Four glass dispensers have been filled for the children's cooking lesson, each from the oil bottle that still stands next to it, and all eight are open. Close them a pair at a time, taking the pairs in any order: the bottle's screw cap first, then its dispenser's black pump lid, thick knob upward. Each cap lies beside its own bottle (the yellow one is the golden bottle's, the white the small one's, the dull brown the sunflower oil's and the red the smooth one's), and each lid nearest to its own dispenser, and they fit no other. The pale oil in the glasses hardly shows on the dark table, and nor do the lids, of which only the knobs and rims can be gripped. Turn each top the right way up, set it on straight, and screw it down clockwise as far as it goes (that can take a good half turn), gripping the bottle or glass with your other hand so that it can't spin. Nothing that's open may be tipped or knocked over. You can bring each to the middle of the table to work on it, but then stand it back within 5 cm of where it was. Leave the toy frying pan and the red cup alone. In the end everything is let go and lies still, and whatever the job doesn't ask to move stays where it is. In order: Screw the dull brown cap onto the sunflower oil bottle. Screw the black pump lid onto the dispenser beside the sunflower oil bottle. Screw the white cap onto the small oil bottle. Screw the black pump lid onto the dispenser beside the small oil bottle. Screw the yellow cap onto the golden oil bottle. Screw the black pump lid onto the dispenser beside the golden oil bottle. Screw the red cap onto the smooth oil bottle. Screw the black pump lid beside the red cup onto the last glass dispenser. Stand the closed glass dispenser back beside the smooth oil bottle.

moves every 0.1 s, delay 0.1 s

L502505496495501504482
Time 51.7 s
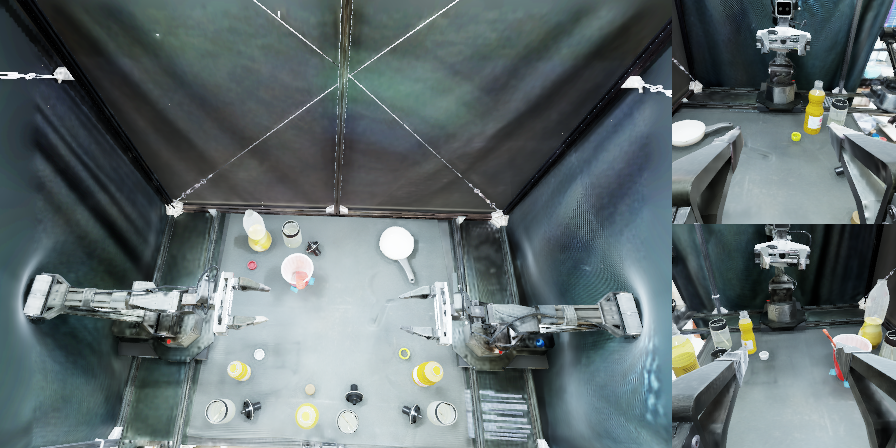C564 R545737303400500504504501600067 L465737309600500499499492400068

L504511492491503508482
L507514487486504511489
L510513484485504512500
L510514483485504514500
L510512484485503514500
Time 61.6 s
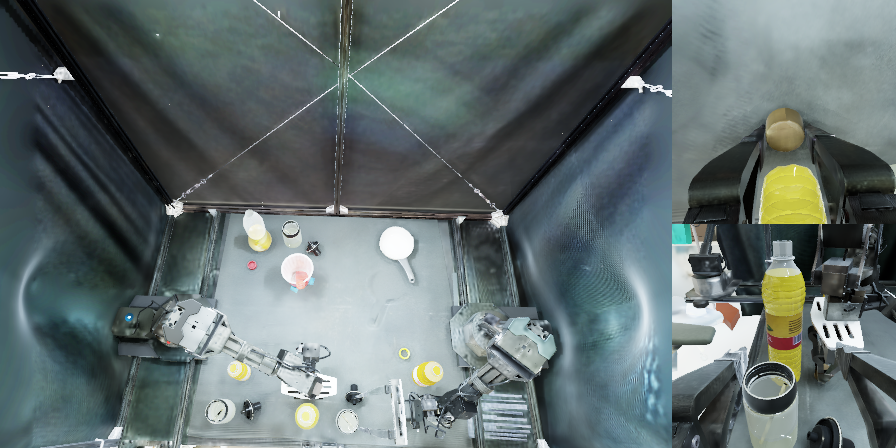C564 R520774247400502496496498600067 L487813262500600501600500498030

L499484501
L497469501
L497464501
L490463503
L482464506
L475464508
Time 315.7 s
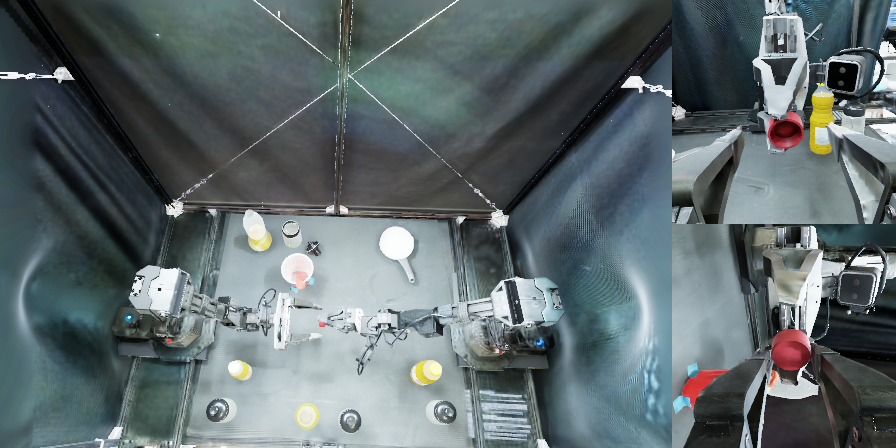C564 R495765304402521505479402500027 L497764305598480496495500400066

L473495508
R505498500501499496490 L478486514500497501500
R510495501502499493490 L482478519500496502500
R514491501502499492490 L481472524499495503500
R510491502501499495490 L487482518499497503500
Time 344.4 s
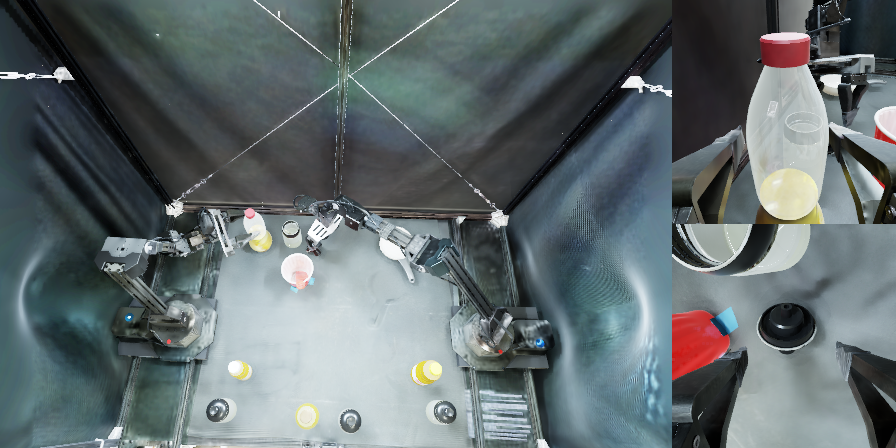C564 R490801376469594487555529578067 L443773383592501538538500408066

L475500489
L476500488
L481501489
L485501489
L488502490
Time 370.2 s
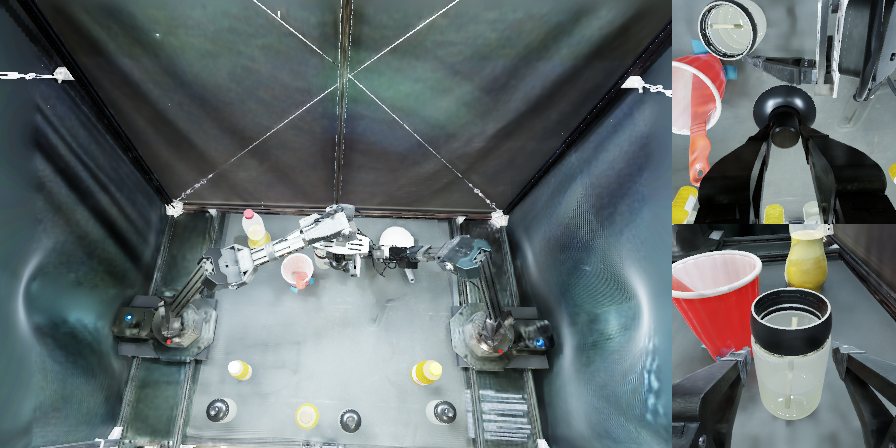C564 R498795364402519509510500600062 L507767348499600499599501490022

R525490471501501503490
R524491466501501503490
R520491469
R514498479 L505508498
R510503489 L510515497
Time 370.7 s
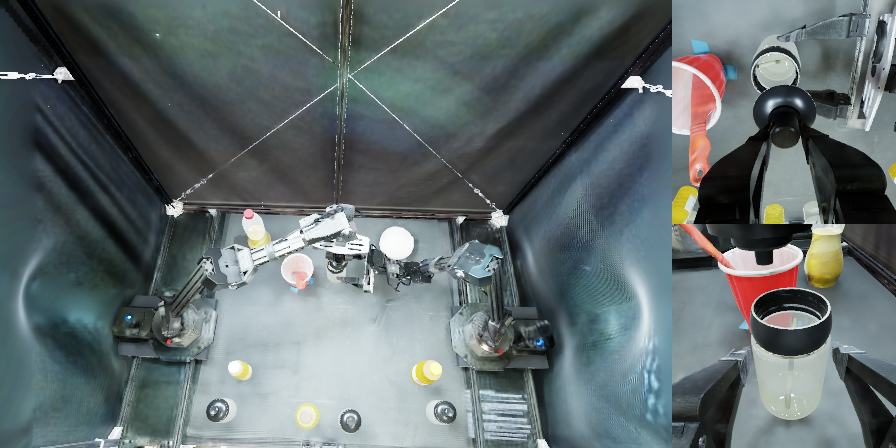C564 R508794351402518511511500599062 L507767348499600499599501490022

R507507493 L512521496
R507510494 L512523495
R505510495 L510521494
R503508497 L507519495
R503507498 L504517495
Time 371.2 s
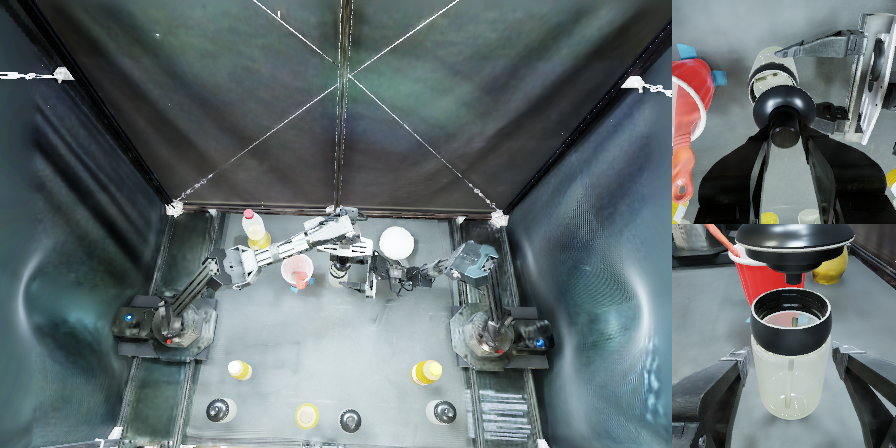C564 R510796349402516511511500599062 L511772349500600499600500490022

R503507498 L502519495
R503508498 L501519494
R503510499 L501518495
R503510498 L501516494
R503511498 L501512494
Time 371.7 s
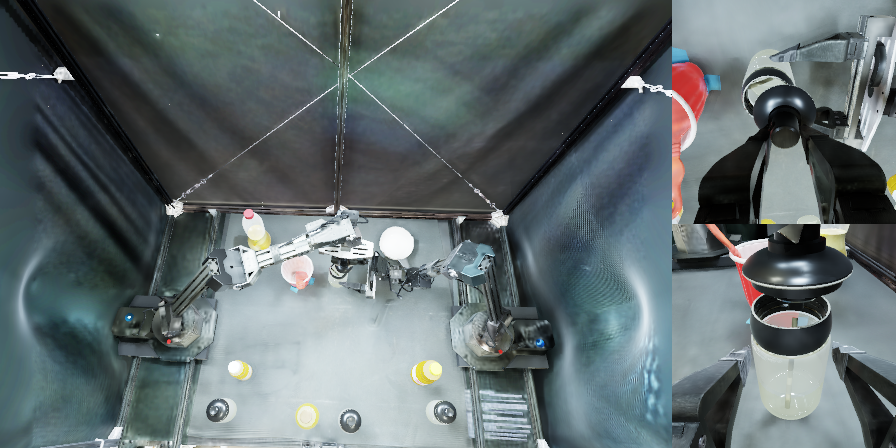C564 R509796349402513512511499599062 L512776349501600499600499490022

R504510498 L500510494
R503510498 L500509494
R504510498499500497490 L500508495
R504510499500500497490 L500508495
R504509498 L500507496
R504510498499500497490 L500506497
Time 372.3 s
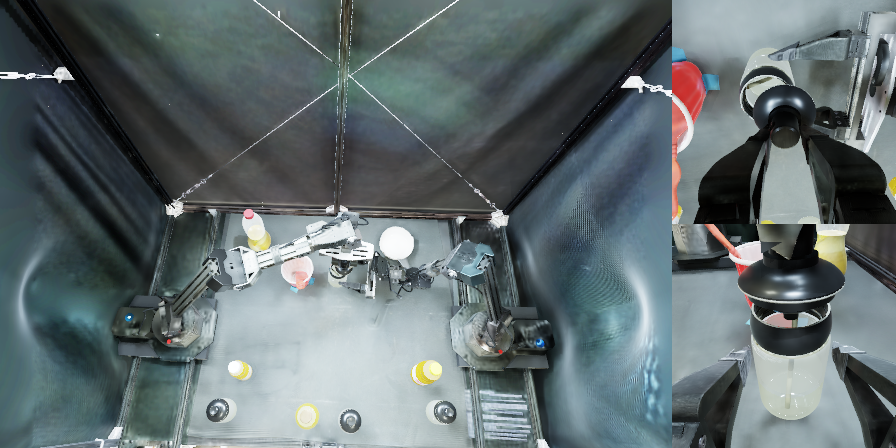C564 R509796349402513512511499599062 L512778348500600499599500490022

R504510498499500497490 L499504499
R504510499499501497490
R503510499
R504510499499500497490
R504510498499500497490
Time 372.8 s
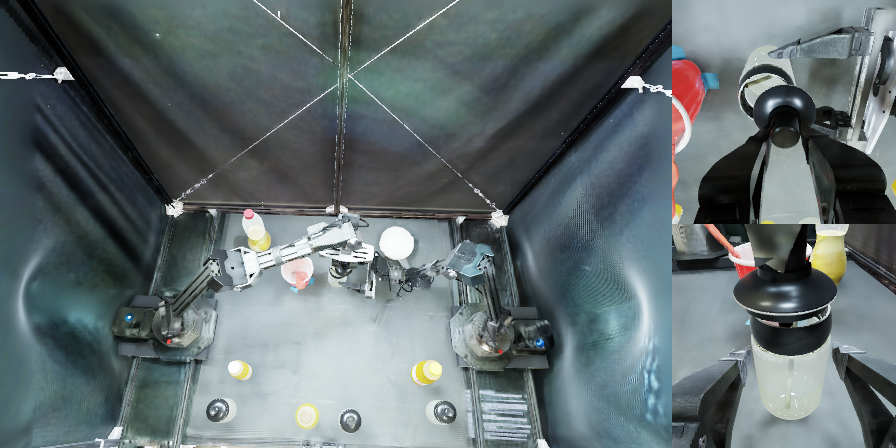C564 R509796349402513512512499599062 L512779347499600499599501490022

R504510499499500497490
R504510498499500497490
R504510498499500497490
R504510498499500497490
R504510498499500497490
R504508498
R504508498
R503508499
R503508499
R504508498
R504508498
R504508498
R503508499
R503508499
R504508498
R503505499499500498514
R502503499500500497507
R502503500500500498505 L498500501
R501498499 L495501501
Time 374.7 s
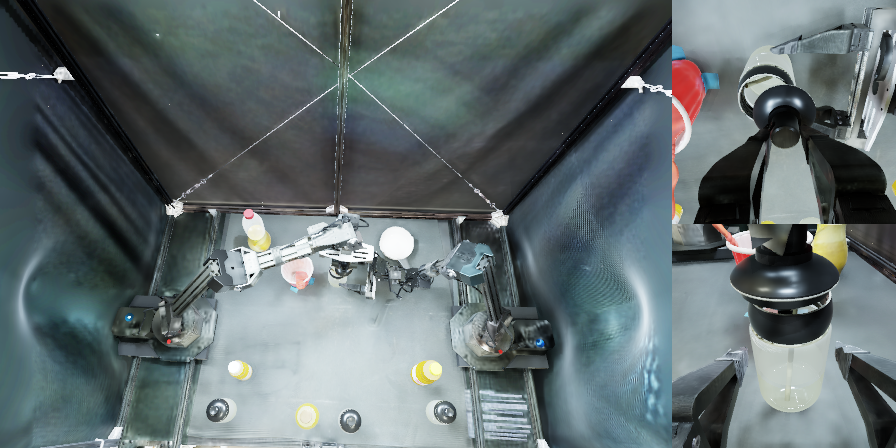C564 R510799349402516512512499599067 L512779347499600499599501490022

R497496500 L494498502
R493496500 L493493502
R491496501 L493493503
R493496500 L495492503
R493495501 L496492504
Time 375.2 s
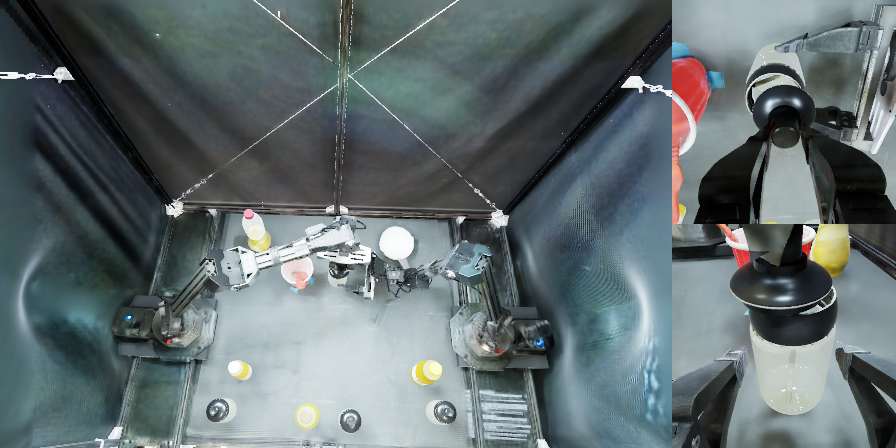C564 R508800348402517512512499599067 L509781346497600498599502490022

R492496502 L495492504
R492495502 L496492503
R494495501 L498492503
R497494501 L499491503
R498495501500500501480 L499492503
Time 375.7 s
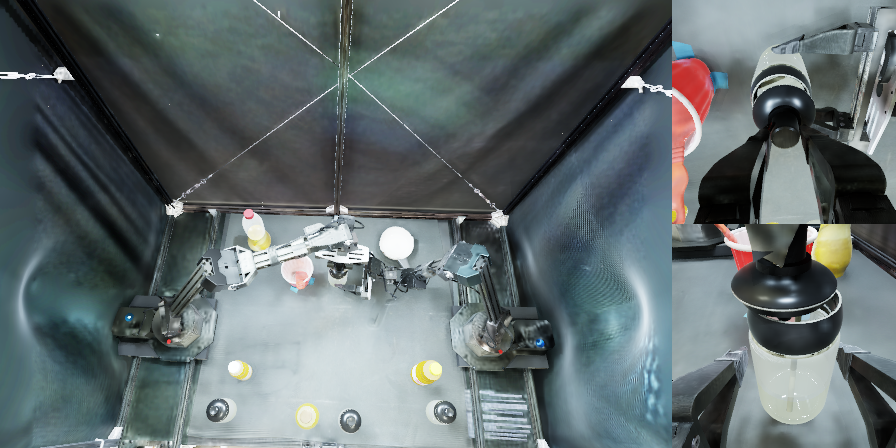C564 R506800348402517512512498599067 L508781347497600498599502490022

R498495501499500501480 L499492503
R498494501500500502486 L499491503
R499494500500500502486 L499493503
R499495500501500501486 L499496501
R500496501
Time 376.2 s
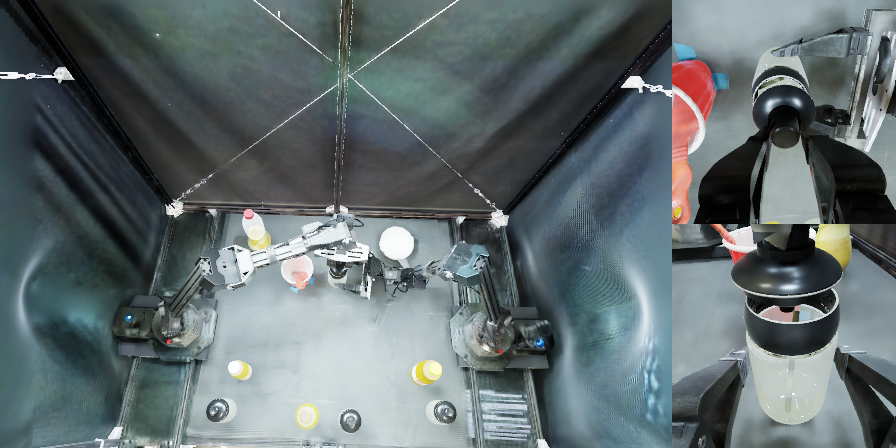C564 R506800349402517512512499599062 L508779348499600499599501490022

R500498500
R500498500
R500498500
R500498500
R500498500
R500498500
R500498500
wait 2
L499503501
L498506503
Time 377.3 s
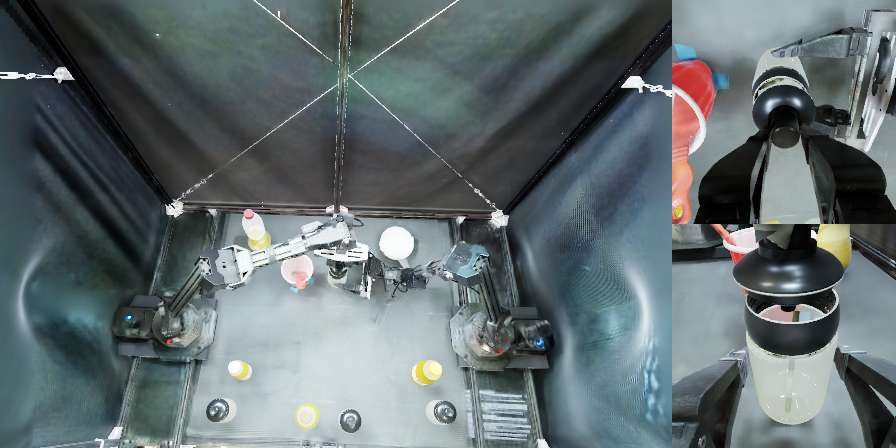C564 R506800349402517512512499599062 L508779348499600499599501490022

L497509502
L497509502
L498508502
L499509501
L499509500
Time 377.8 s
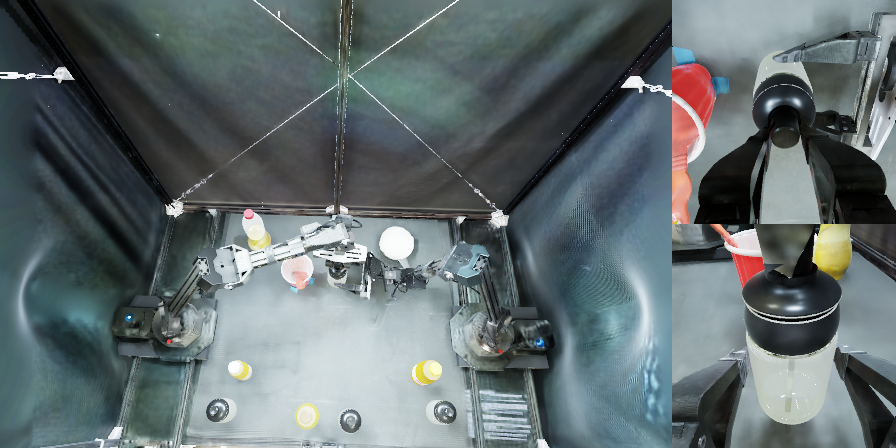C564 R506799349402517512512499599062 L507782348500600499599500490022

L499510500
L499508501
L499508501
L500508501
L500507501
L499506502500521502490
L499506501500542502490
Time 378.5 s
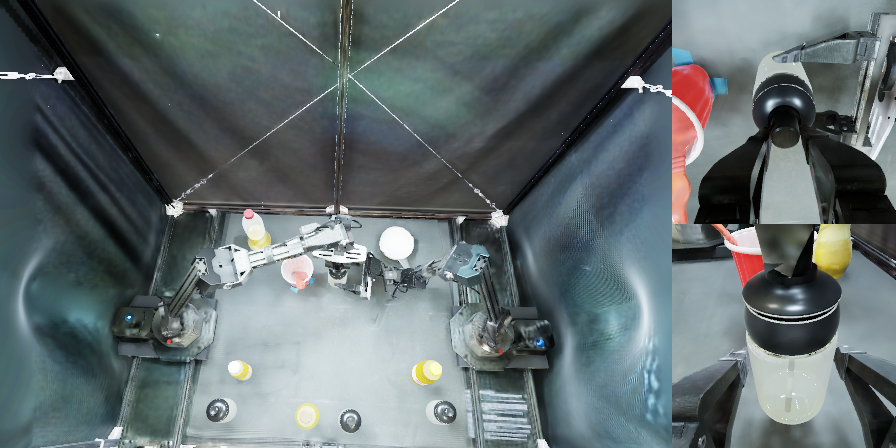C564 R506800348402517512512499599062 L507782348501600499598499481022

L500507502500532501490
L501506501500513501490
L501505501
L501505501
L501505500
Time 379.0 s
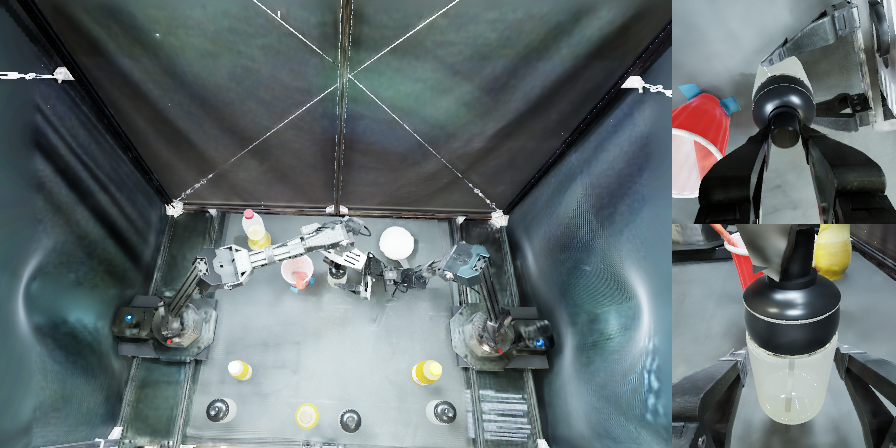C564 R506799348402517512512499599062 L507783349500600499589499455022

L501505500
L501505500
L501504500
L501503500
L500504499
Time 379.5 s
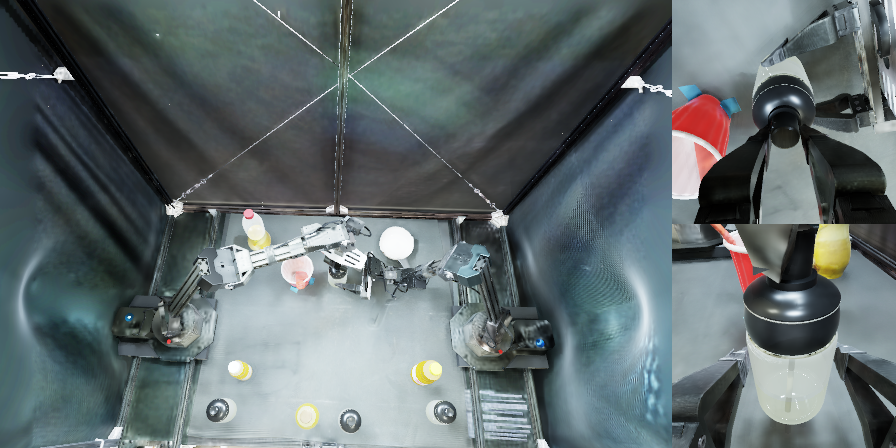C564 R506800349402517512512499599062 L507783349500600499589500455022

L500502499
L500502499
L500502500
L500502500
L500502500
L500502500
L500502500
L500502500
L500502500
L500502500
L500504500500507500490
L500506500500514500490
L499506500500531501490
L499505500500545501490
L499505500500552501490
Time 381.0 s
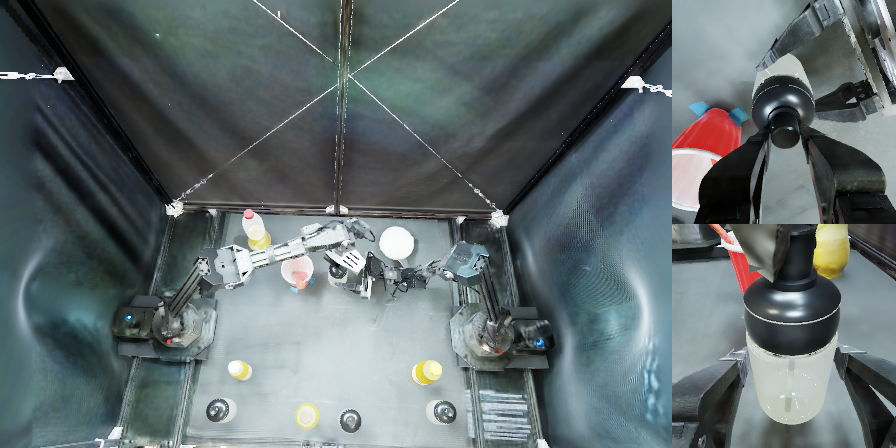C564 R506800349402517512512499599062 L507783350500600499573500432022

L499504499500553501490
L499504499500553501490
L499504499500554501490
L499504498500554501490
L499503497499554500490
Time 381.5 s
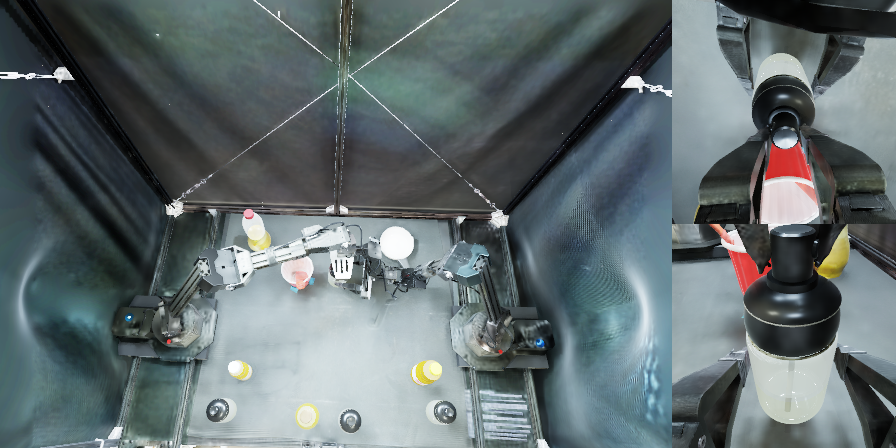C564 R506800349402517512512499599062 L508784351499600500495500400022

L499504497499554501490
L499504497499554501490
L499503497499554501490
L499503496499553501490
L498503496499534501490
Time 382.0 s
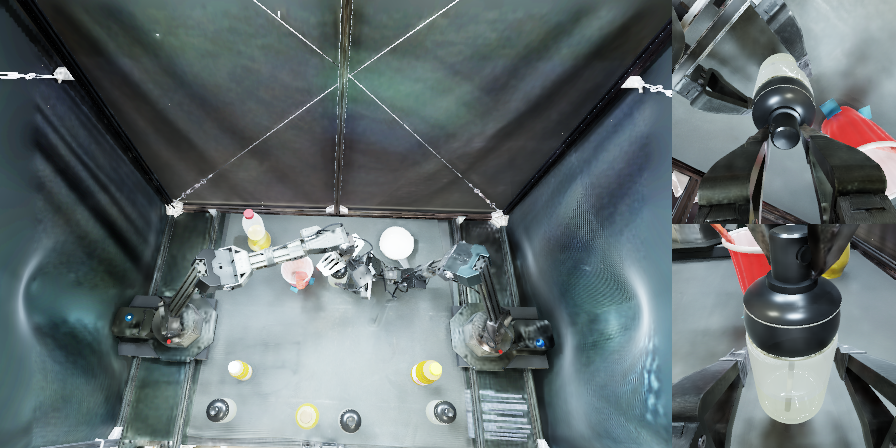C564 R506800349402517512512499599062 L509784351499600500421499439022

L497504496499515501490
L497503496499504501490
L497503496
L497503496
L497503496
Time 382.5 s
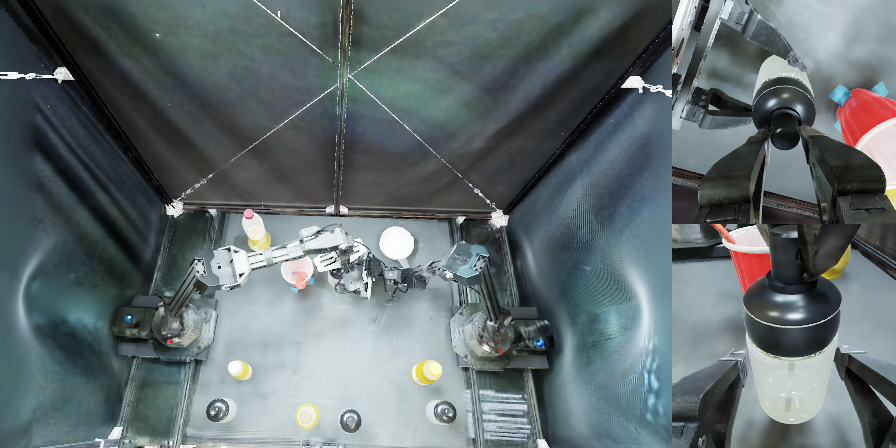C564 R506800349402517512512499599062 L510784351499600500410499456022

L497503496
L497503496
L497503496
L497503496
L497503496
L497503496
L497503496
L497503496499501501521
L497503496499501501521
L497503495499501501517
R501500504 L495503497
R502500505 L496503498
R502500505 L496502498
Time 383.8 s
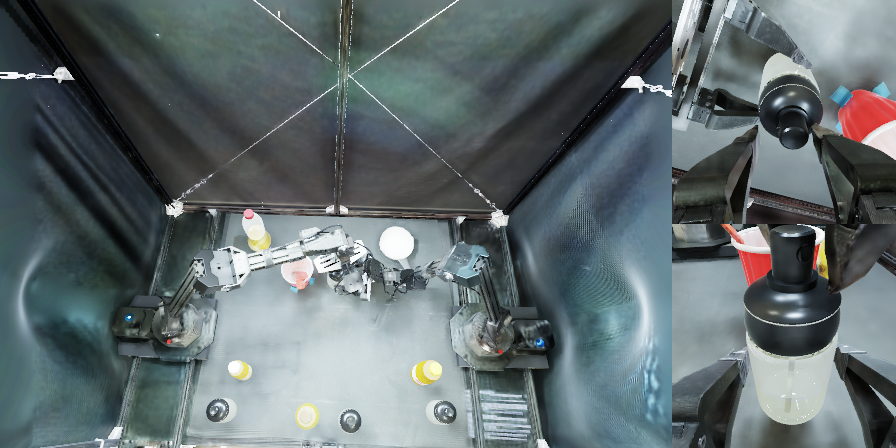C564 R506800347402517510510499599062 L510784350500600501409500458040

R502500505 L497502498
R501500504 L496496498499500502513
R501500504 L496490498499500502513
R502502504 L498479498499500501508
R502506500 L502469499
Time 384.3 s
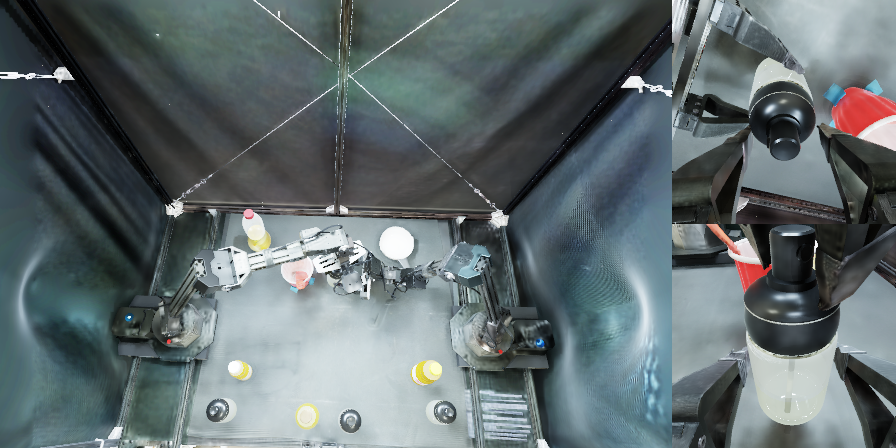C564 R505798348402515512512498599062 L508784350496600500409497458052

R502508498 L503460499
R501507497 L503455499
R501507497 L491458495
R501507497 L478464490
R501506497 L479469490500500496500
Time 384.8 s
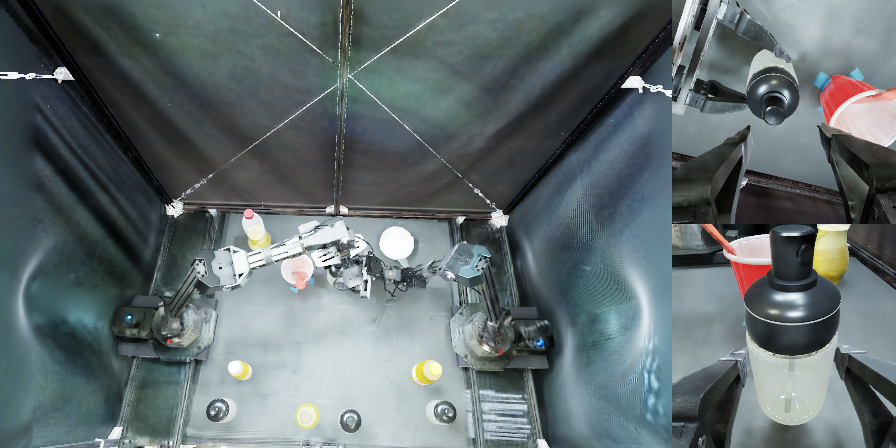C564 R506798349402515512512498599062 L506771350494600500409495458052

R501500497 L474473489500500496500
R501493498 L469479486500500497500
R501487498 L464480484
R501485499 L474483488
R499484510 L475485488
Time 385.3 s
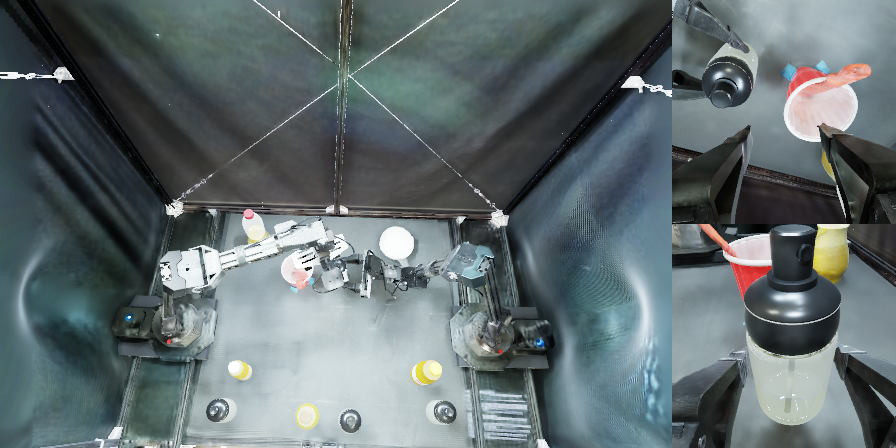C564 R506796349402517512512499599062 L493764345496600500409496458053

R497483521 L471485487
R493484535501500501490 L479487489
R490486544 L491490493
R489491543502499502490 L498494495
R485498540 L500495496
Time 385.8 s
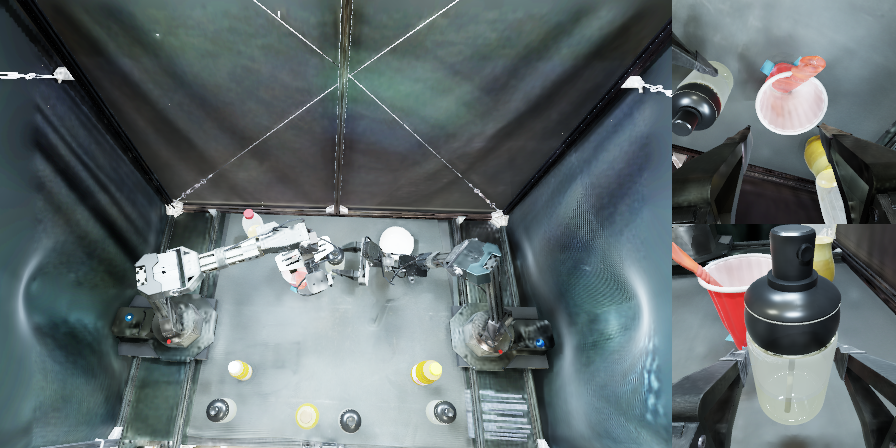C564 R503792359402517511511500599062 L485761343496600500409497458053

R481500538 L500494496
R479499535 L500494496
R474498532501499501490 L501495496
R470497532 L500497497
R468496529 L501499498
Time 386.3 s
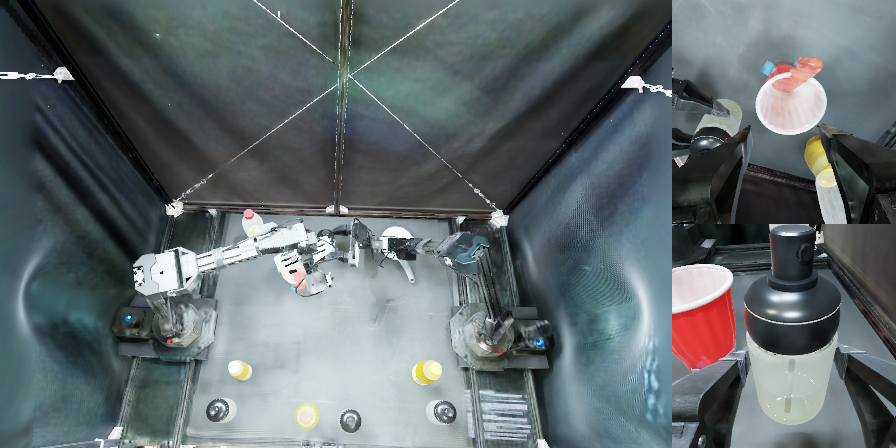C564 R495793374402517509509500600062 L485760342497600500409498458053

R466495524502499501490
R461494519
R460494515
R457494507501498501490
R455493503
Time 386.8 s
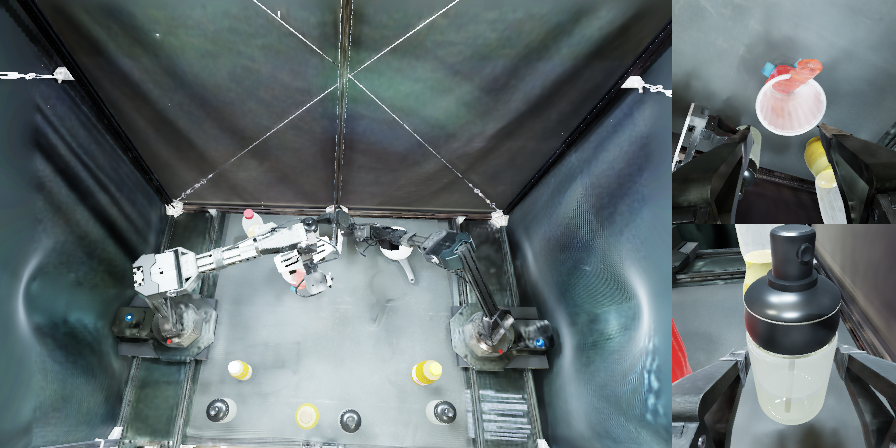C564 R481794384402517509509501600062 L485760342498600500409498458053

R459492502
R468500500
R476508500
R485510501
R491508502
